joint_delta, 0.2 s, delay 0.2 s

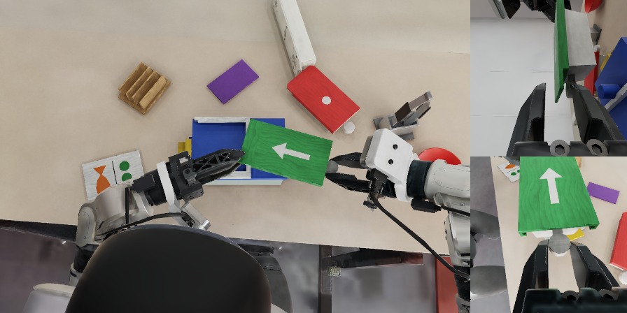R joints -15 -72 -1 -11 43 22 69, 251 -145 135, 16 79 -59, 98 -20 0, 20. L joints -3 10 4 -28 50 -52 -36, 238 -2 153, 51 -86 0, 0 0 -100, 24. Camera 76 -27 682, 30 5 -95, 17 -99 0

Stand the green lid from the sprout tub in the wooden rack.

R500500500500500500500480 L483474483512531513497499
